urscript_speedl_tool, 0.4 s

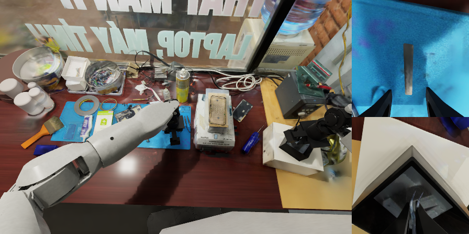R 496 664 240, 1 100 0, -10 0 99, 7. L -14 801 349, 2 100 0, -99 2 -13, 40. Base. Head -12 62. Camera 818, 0 88 47, 100 0 0

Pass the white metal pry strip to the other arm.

speedl(in_tool([0.000, -0.004, 0.016, 0.00, 0.02, 0.01]), a=5) # right
rq_move(255) # right
speedl(in_tool([-0.005, -0.001, 0.012, -0.01, 0.01, 0.01]), a=5) # left
rq_move(138) # left
set_base([0.000, 0.000, 0.000])
set_head([0.00, 0.00])
